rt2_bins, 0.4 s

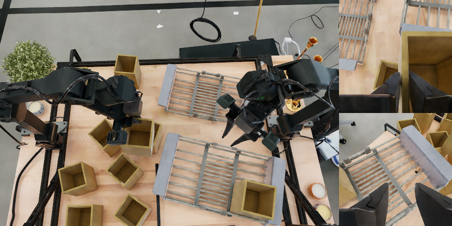R -108 -165 370, -44 52 -73, 75 67 2, 25. L -31 87 333, -4 -52 -85, -99 12 -3, 6. Camera -288 1 1034, 36 -1 -93, -4 -100 0

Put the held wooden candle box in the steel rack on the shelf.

0 191 187 130 135 138 64 171 195 99 131 120 133 187 255
